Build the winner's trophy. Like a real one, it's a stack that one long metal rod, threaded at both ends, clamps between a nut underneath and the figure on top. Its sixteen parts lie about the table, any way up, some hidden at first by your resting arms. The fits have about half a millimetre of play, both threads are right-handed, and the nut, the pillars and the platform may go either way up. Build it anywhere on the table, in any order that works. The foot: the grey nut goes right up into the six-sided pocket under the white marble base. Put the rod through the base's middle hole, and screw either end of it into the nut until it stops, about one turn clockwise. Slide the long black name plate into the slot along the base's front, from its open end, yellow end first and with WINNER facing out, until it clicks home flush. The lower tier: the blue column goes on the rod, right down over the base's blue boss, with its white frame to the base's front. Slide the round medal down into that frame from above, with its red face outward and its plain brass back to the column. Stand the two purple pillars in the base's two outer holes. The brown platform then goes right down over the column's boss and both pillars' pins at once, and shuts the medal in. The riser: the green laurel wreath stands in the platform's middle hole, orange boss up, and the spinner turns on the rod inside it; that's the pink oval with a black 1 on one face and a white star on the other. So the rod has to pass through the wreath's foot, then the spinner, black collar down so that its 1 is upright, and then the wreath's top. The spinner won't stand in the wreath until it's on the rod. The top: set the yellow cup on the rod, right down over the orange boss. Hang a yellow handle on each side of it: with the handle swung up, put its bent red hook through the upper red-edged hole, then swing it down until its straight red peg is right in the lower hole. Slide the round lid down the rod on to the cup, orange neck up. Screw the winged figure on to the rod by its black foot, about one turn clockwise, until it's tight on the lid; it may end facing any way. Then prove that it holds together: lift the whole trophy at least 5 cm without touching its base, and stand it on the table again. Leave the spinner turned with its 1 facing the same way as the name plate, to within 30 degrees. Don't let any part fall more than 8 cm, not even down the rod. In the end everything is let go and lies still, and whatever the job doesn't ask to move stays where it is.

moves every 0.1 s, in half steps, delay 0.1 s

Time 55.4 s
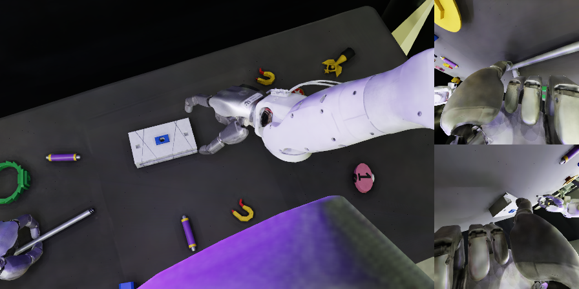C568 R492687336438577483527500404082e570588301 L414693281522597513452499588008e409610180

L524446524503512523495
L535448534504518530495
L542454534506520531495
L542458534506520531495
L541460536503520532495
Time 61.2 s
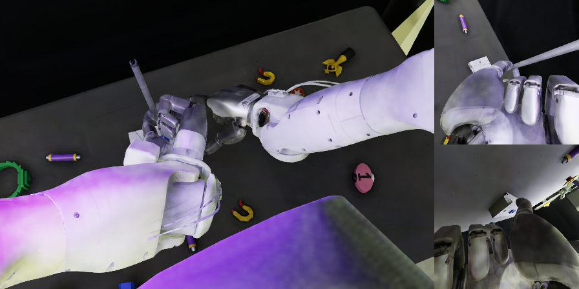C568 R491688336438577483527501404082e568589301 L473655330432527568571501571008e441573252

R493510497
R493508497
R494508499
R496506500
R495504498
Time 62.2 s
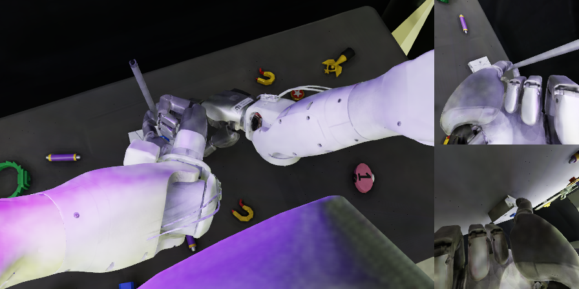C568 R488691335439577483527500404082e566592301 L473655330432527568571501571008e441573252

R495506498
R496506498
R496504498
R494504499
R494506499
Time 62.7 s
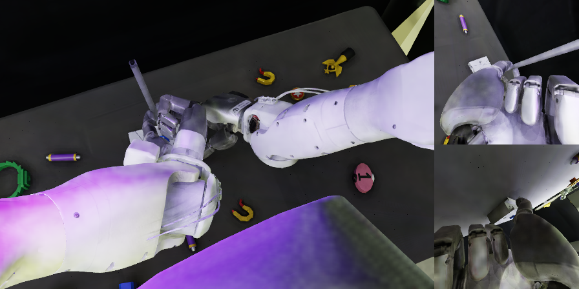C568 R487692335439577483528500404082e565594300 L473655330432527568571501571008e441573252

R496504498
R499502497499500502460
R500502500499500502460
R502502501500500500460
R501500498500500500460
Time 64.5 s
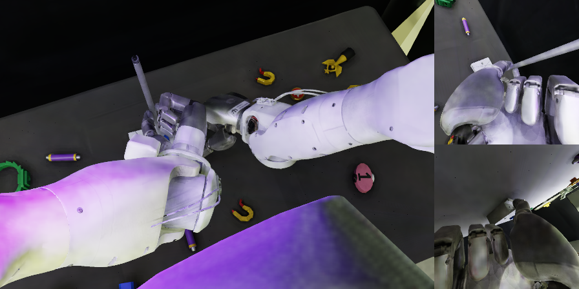C568 R487693335438577483528500404069e565594300 L472656331431529566571506571008e443572253

L500506500
L501506498
L501506498
L500506500
L500506500
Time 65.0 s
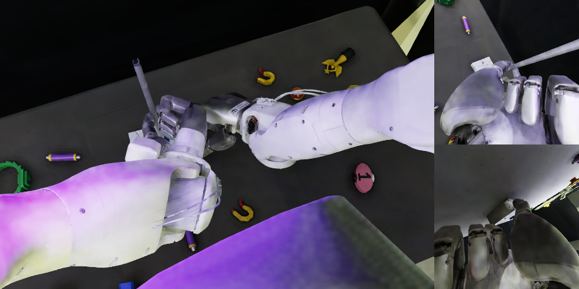C568 R487693335438576483528500404069e565594300 L472658331431529566570506571008e443573253

L500508500
L500508500
L502508501
L502508501
L501508498
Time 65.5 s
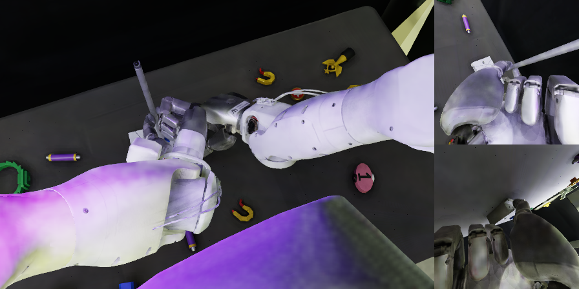C568 R487693335438576483528500404069e565594300 L472660331431528566570506571007e443575254

L501508498
L501508498
L500508500
L500508500
L500508500
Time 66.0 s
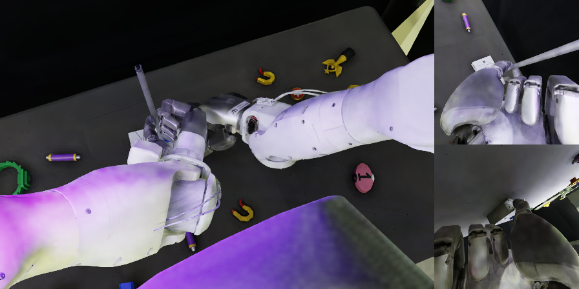C568 R487693335438576482528500404069e565594300 L472662331431529566570506571007e444576254

L500508500
L501508498
L503508499
L500508500
L500506500
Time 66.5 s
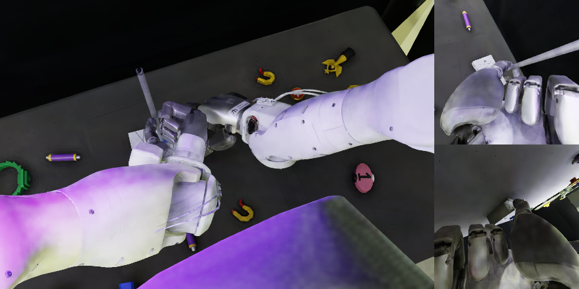C568 R487693335438576482528500404069e565594300 L472664331431529566570506571007e444578254

L500504500
L500504500
L500506500
L501506498
L501504498
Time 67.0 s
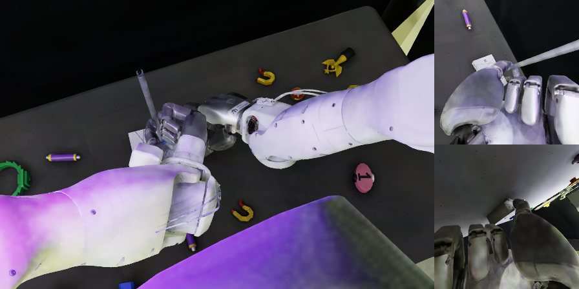C568 R487693335438576482528500404069e565594300 L472665331431529566571506571007e444578254

L502502501
L500502500
hold
hold
L502500501500500500519
L500500500500500500519
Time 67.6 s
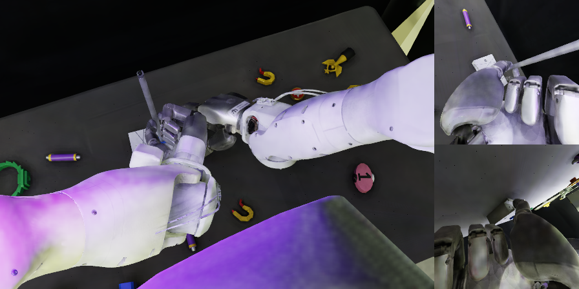C568 R487693335438576482528500404069e565594300 L472665331431529566571506571008e444579254

L500502500500500500514
hold
hold
hold
hold
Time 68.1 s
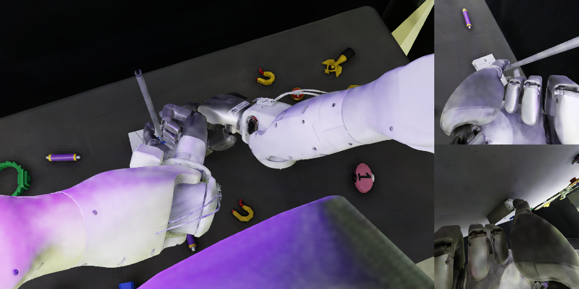C568 R487693335438576482528500404069e565594300 L472665331431529566571506571021e444578254

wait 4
L512480488
L524462476
L524456471500498485500
L519460467501496470500
L504476476501496465500
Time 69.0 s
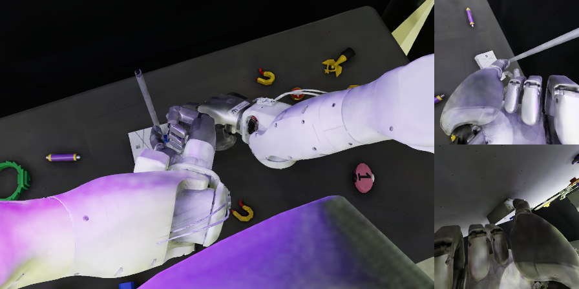C568 R487693335438576482528500404069e565594300 L478657324434536566570498571021e439576251

L493492486501496463500
L490498489501496463500e443524461
L492500490501496463500e444530459
L490502489500496462500
L492500490500496462500
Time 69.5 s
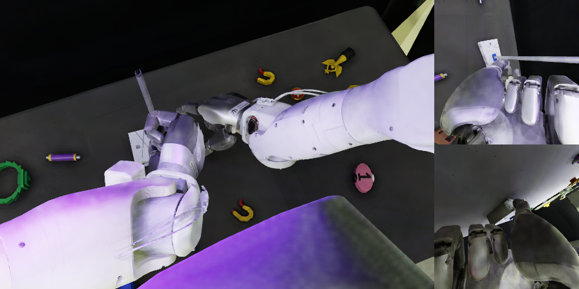C568 R487693335438576482528500404069e565594300 L476656321448556565563474573021e426579241

L490500489500496462500
L490500489501496463500e459532455
L492500490501496463500e462536454
L491504487500496462500
L492502488500496462500
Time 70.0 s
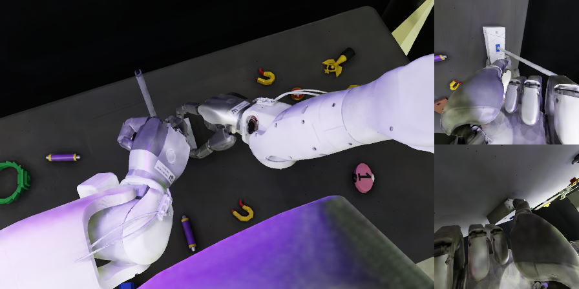C568 R487693335438576482528500404069e565594300 L474656318471571564546452575021e416586229

L492500490499496464500
L492500490501496465500e477532454
L492500488501496463500e478538452
L491504487500496462500
L490502489500496462500
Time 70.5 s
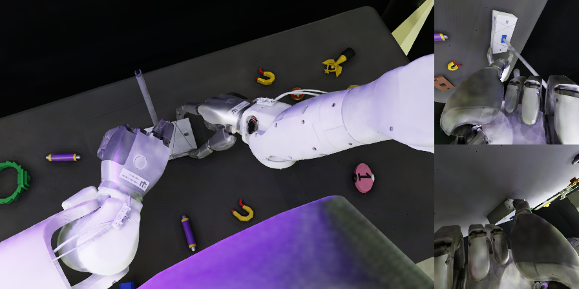C568 R487693335438576482528500404069e565594300 L473656316495577563525439576021e410593219

L492500490500496462500
L492502488501496463500
L492502490501496463500e492534464
L493504492501494463500e494538464
L493508497501490465500
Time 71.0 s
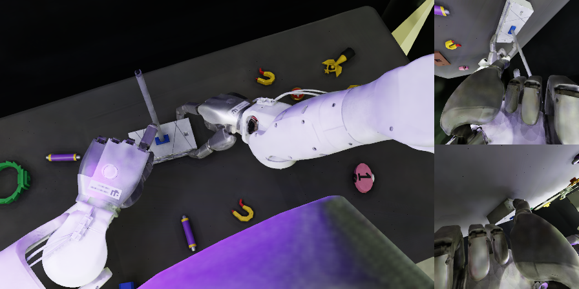C568 R487693335438576482528500404069e565594300 L471656313516574565502434575021e409599213

L497510501502488466500
L498512505504484467500
L499514506502482468500e512546492
L500514509502482468500e514552489
L500516509502482468500
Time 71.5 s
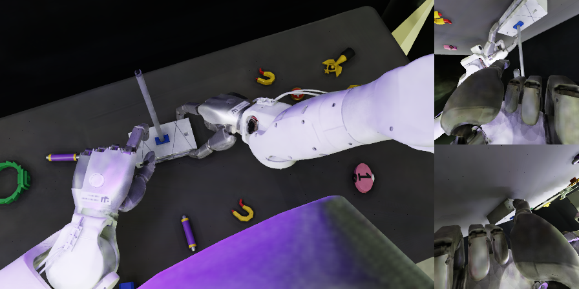C568 R487693335438576482528500404069e565594300 L470658315528566570471437571021e411608210

L500514509503482469500
L500512509504482467500
L503514508502482466500e524556487
L502514510503482469500e529562480
L499518506502482468500
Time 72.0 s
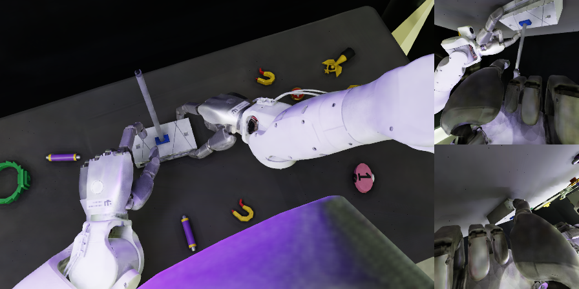C568 R487693335438576482528500404069e565594300 L470662318534552578439450561021e417620209

L500512509502482468500
L502508505501490483500
L503508503501490483500e525540483
L499508506504486476500e534550478
L501512503502490481500
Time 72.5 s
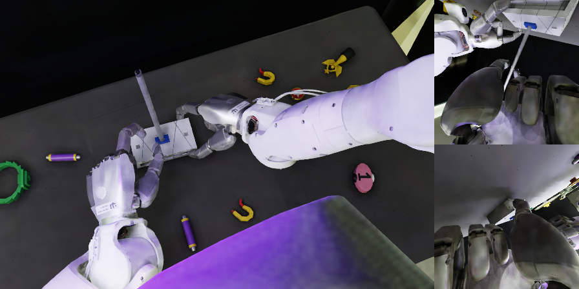C568 R487693335438576482528500404069e565594300 L470664320534544583423463551021e423630206

L500508504501490483500
L499506506503488479500
L502508505503490479500e537540482
L503504503501494487500e536540475
L502508501499494488500
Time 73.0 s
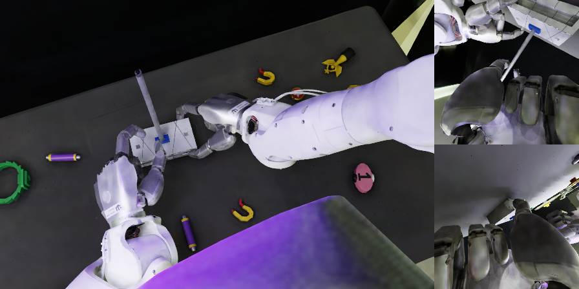C568 R487693335438576482528500404069e565594300 L470666321533537587414475544021e430638204

L500506504501492487500
L500506504502492486500e535530485
L500506504500492485500e542534480
L502506501501494489500
L503504503501494489500
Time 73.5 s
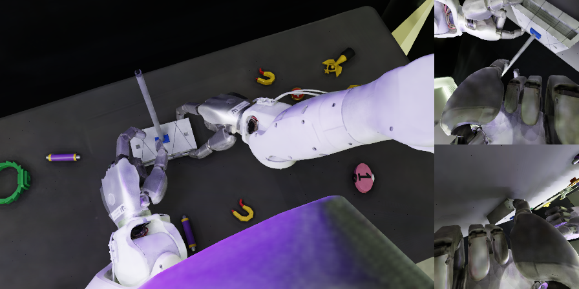C568 R487693335438576482528500404069e565594300 L470667322531533589409484538021e438644200

L500504504502492486500
L500506504502492486500e547528484
L500506504502492486500e554532478
L504508502501494487500
L501502503501494489500
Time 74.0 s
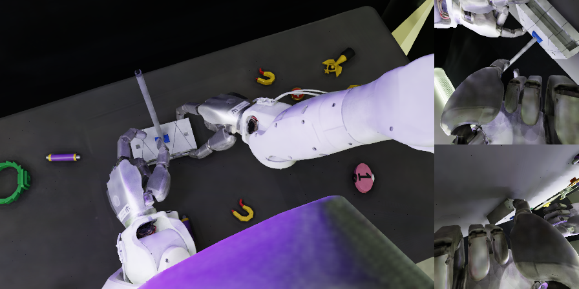C568 R487693335438576482528500404069e565594300 L470668323529528592405495532022e446649198

L498504504501492487500e542518490
L499502502501496492500e536516488
L504502500
hold
hold
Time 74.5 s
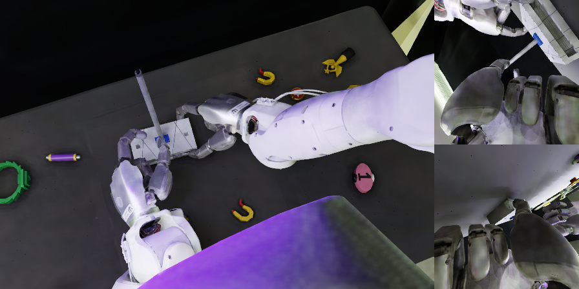C568 R487693335438576482528500404069e565594300 L469669323528526593404500529022e452651197

hold
L502502505
L503504512
L502504514e535512501
L503502512e544514496
L505506509
L503504508
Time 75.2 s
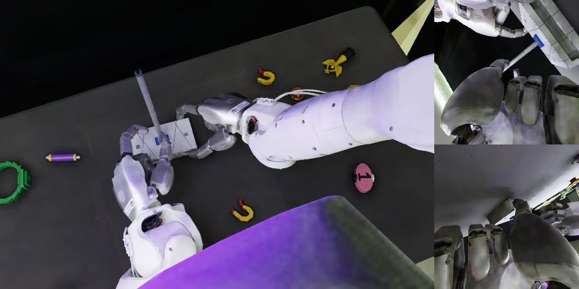C568 R487693335438576482528500404069e565594300 L470670326528526593404500529022e457653198

L503502508e528506502
L501500507e532508497
L503502503
L502502505
L503502508
